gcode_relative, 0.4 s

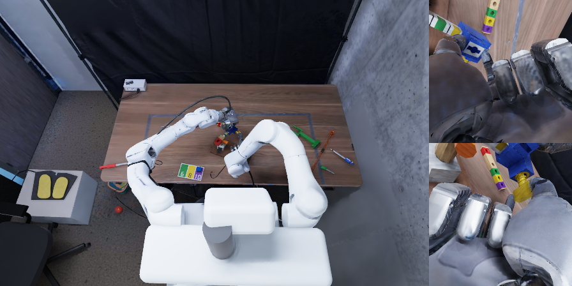R 554 -74 103, 96 29 5, -8 8 99, 30, tips -52 -146 239, -50 -187 240, -25 -147 137, -3 -149 133, 15 -155 126. L 585 -18 140, 20 19 -96, 74 -67 2, 25, tips -71 149 226, -72 185 227, -35 153 129, -16 156 127, 5 164 120. Camera -160 41 1321, 48 2 -88, -1 -100 -2

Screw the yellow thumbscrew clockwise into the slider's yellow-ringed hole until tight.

T1 G91 G1 X-3.1 Y-3.2 Z0.7 A0.1 B-0.2 C0.0 S0.0
T2 G91 G1 X0.4 Y0.5 Z0.0 A0.0 B0.0 C0.0 S0.0
